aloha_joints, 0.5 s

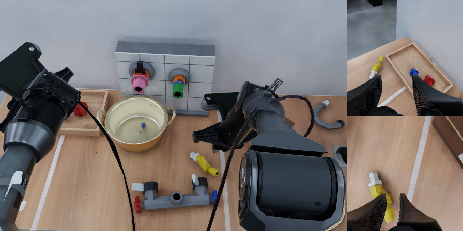R joints -7 89 -51 15 48 -24, 298 -126 77, 20 19 -96, 24 -96 -14, 19. L joints -2 65 -51 45 51 -78, 280 279 236, 53 56 -64, 81 -57 17, 42. Camera -133 -41 702, 64 4 -77, 6 -100 0
[-0.027, 1.131, -0.886, 0.781, 0.897, -1.369, 0.45, -0.128, 1.550, -0.893, 0.253, 0.843, -0.416, 0.21]

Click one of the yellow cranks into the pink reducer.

[0.035, 1.133, -0.867, 0.859, 0.889, -1.444, 0.46, 0.140, 1.682, -1.005, -0.020, 1.031, -0.530, 0.41]
